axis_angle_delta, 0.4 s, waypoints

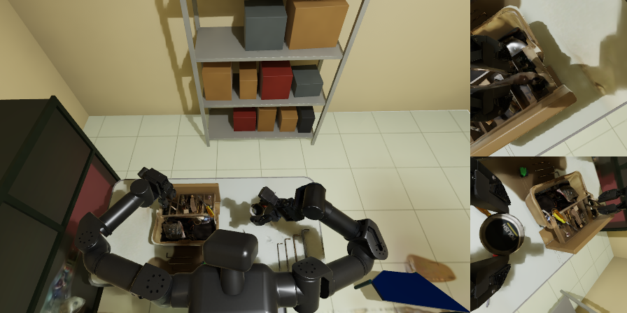R 357 -95 274, 32 56 -77, 87 -50 0, 68. L 449 341 194, 1 2 -100, 85 -53 0, 25. Camera -112 -24 1392, 57 2 -82, 0 -100 -2

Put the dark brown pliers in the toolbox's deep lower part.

right position: 0.0 0.0 0.0; rotation: -0.31 0.33 0.89 0.1; gripper: 5.7
left position: -9.8 -11.9 -2.7; rotation: 0.32 -0.13 0.94 20.8; gripper: 0.0
